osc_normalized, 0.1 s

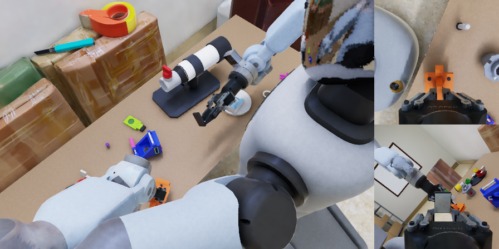R 280 -22 635, -10 99 -11, 65 -2 -76, 33. L 250 214 525, 9 -25 -96, 91 41 -2, 12. Camera -15 357 1415, 36 -37 -86, -72 -70 0

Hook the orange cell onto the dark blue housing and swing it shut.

[0.002, 0.000, 0.000, 0.000, 0.000, 0.000, 1.00, -0.002, 0.002, -0.003, 0.001, 0.005, 0.002, 1.00]
